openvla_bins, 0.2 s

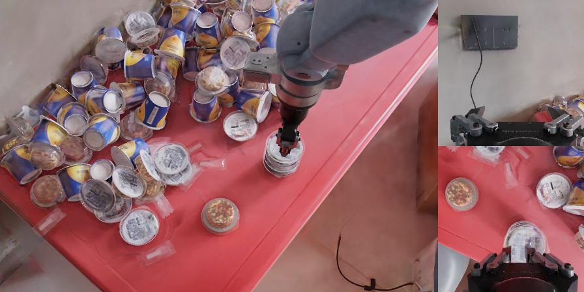R 126 5 919, 0 51 86, 23 -84 49, 22. L -400 188 656, -57 -53 63, 80 -51 30, 104. Camera 892, 0 -51 -86

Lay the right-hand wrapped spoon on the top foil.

130 120 109 127 128 128 153 128 128 128 128 128 128 255
